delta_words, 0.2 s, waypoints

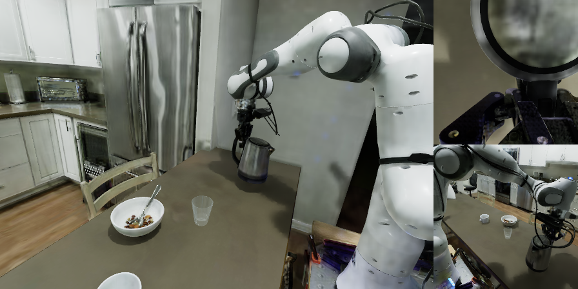R 151 326 933, 5 100 -4, -58 0 -82, 25. Camera 530, 3 34 94, 100 -8 0

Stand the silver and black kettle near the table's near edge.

R right 16 down 21 near 2 tipaway 1 cw 4 close 25
